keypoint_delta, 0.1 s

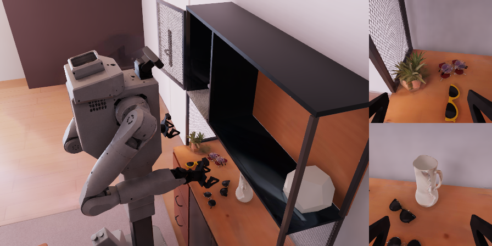R 152 1218 1280, 84 36 40, 43 0 -90, 89. L -59 1228 1721, 83 37 41, 44 1 -90, 89. Base. Head 0 58. Camera 1521, 0 56 83, 100 0 0

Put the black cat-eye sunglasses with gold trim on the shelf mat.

R500500500502500496498500504 B502490500
